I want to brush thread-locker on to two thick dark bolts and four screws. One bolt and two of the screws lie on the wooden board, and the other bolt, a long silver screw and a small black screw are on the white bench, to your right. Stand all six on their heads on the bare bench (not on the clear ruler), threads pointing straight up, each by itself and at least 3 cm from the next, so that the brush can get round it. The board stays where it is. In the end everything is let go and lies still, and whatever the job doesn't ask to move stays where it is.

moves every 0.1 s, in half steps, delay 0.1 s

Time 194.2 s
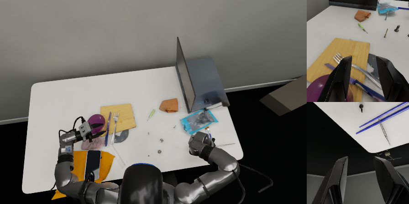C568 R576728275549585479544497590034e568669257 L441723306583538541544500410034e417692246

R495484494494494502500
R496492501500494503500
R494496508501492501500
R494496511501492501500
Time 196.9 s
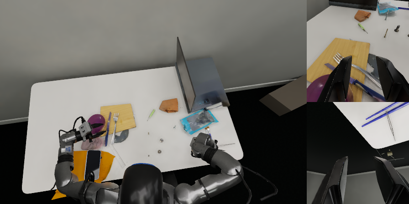C568 R576724272548584475545501589034e569666254 L441723306583538541544500410034e417692246

done
